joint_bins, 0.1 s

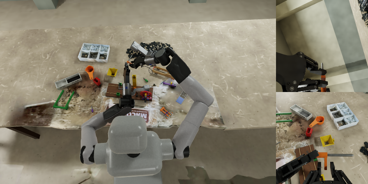R joints 105 36 -82 -76 77 54 32, 557 -6 300, 37 68 -64, 88 -47 1, 20. L joints -43 17 55 -113 109 41 -59, 547 32 305, 98 0 20, 19 32 -93, 11. Camera -122 -22 1145, 48 -1 -88, -5 -100 -1

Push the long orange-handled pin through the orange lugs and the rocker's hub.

133 130 123 127 131 127 129 74 128 128 128 128 128 128 128 0
